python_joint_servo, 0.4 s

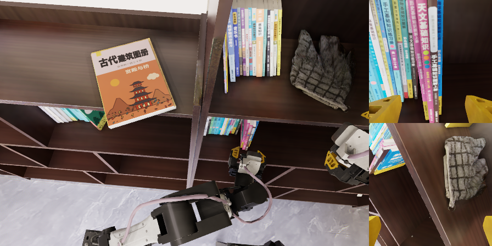R joints -42 68 89 -72 -41 -98, 265 -312 454, 79 18 -59, 60 -40 69, 94. L joints -66 136 60 62 -56 -16, 323 -177 148, 98 -18 -12, -17 -98 8, 59. Camera 58 18 904, 43 4 -90, 8 -100 0
right.servo_j([-0.729, 1.194, 1.549, -1.252, -0.712, -1.713])
right.gripper.move(0.094)
left.servo_j([-1.157, 2.366, 1.055, 1.075, -0.971, -0.282])
left.gripper.move(0.059)

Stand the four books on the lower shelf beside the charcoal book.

finish()
